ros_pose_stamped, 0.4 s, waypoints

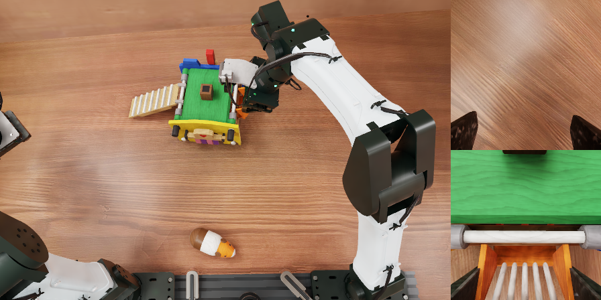R 410 -21 111, 6 39 -92, 99 -12 1, 58. L 293 485 152, 20 16 -97, 64 -77 0, 72. Camera 50 10 786, 33 3 -94, -1 -100 -4
right_pose: {position: {x: 0.4098, y: -0.0209, z: 0.1114}, orientation: {x: -0.733, y: -0.650, z: -0.152, w: 0.129}}
right_gripper: {position: 0.0575}
left_pose: {position: {x: 0.2930, y: 0.4853, z: 0.1519}, orientation: {x: -0.933, y: -0.336, z: -0.123, w: 0.043}}
left_gripper: {position: 0.0719}

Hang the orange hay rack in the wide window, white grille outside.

right_pose: {position: {x: 0.4114, y: -0.0260, z: 0.1040}, orientation: {x: -0.726, y: -0.642, z: -0.189, w: 0.161}}
right_gripper: {position: 0.0161}
left_gripper: {position: 0.0718}
